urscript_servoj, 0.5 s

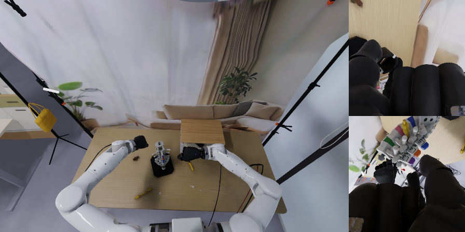R joints -26 -39 16 -92 -69 -37 -40, 450 -24 311, 2 55 -83, -12 -83 -55, 17, tips 5 -132 204, 13 -150 195, -20 -127 106, -7 -125 94, 13 -116 90. L joints -11 -27 22 -92 59 -26 3, 566 262 279, 23 20 -95, 68 -73 1, 29, tips -18 134 207, 1 167 201, -19 130 105, -5 128 94, 12 123 87. Camera -52 61 1270, 67 -4 -74, -5 -100 1
servoj([-0.4595, -0.6721, 0.2746, -1.6068, -1.2118, -0.6501, -0.6912]) # right
rq_move(212) # right
set_thumb([0.005, -0.132, 0.204]) # right
set_index([0.013, -0.150, 0.195]) # right
set_middle([-0.020, -0.127, 0.106]) # right
set_ring([-0.007, -0.125, 0.094]) # right
set_little([0.013, -0.116, 0.090]) # right
servoj([-0.1906, -0.4796, 0.3845, -1.6025, 1.0266, -0.4521, 0.0585]) # left
rq_move(175) # left
set_thumb([-0.018, 0.134, 0.207]) # left
set_index([0.001, 0.167, 0.201]) # left
set_middle([-0.019, 0.130, 0.105]) # left
set_ring([-0.005, 0.128, 0.094]) # left
set_little([0.012, 0.123, 0.087]) # left

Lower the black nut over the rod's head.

rq_move(205) # right
set_thumb([0.006, -0.133, 0.204]) # right
set_index([0.013, -0.150, 0.194]) # right
servoj([-0.2525, -0.6400, 0.2680, -1.5512, 1.1298, -0.6684, 0.2641]) # left
rq_move(214) # left
set_thumb([-0.018, 0.133, 0.207]) # left
set_index([0.000, 0.168, 0.202]) # left
